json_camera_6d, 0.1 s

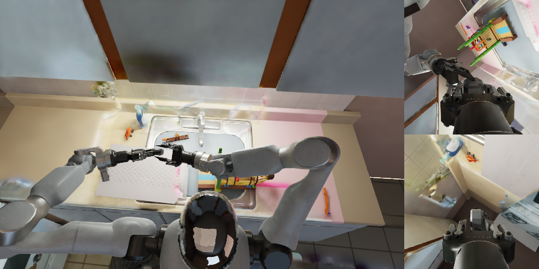R -193 72 1016, -92 -16 36, -14 99 6, 46. L -193 75 1022, 96 -13 26, -28 -10 96, 48. Camera 1228, 1 -52 -85
{"right": {"position": [-0.193, 0.072, 1.016], "rotation": [0.362, -0.004, 0.932, -0.145, 0.988, 0.061], "gripper": 0.046}, "left": {"position": [-0.193, 0.075, 1.022], "rotation": [0.097, 0.987, 0.128, -0.276, -0.097, 0.956], "gripper": 0.048}}

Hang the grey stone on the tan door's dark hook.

{"right": {"position": [-0.200, 0.072, 1.019], "rotation": [0.366, -0.006, 0.931, -0.142, 0.988, 0.062], "gripper": 0.046}, "left": {"position": [-0.193, 0.075, 1.022], "rotation": [0.097, 0.987, 0.128, -0.274, -0.097, 0.957], "gripper": 0.004}}
